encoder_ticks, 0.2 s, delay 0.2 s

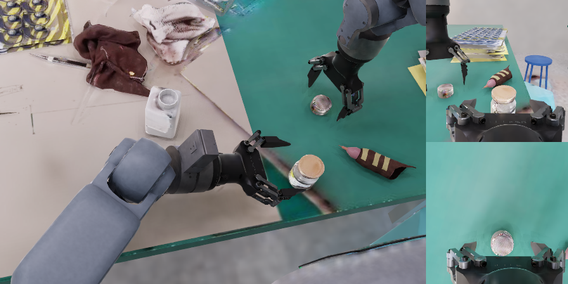R joints -124 -73 44 87 -126 1 35, 488 -240 23, -1 1 -100, -94 -34 0, 90. L joints 42 -56 17 -100 -21 11 47, 343 -120 68, 1 -94 -34, -100 0 0, 89. Camera 38 199 852, 43 -21 -88, -23 -97 12
642,1222,2545,3038,618,2056,2445,90,2529,1414,2241,913,1811,2170,2581,89

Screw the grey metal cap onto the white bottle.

643,1222,2547,3037,618,2056,2446,50,2529,1414,2241,913,1811,2170,2581,90
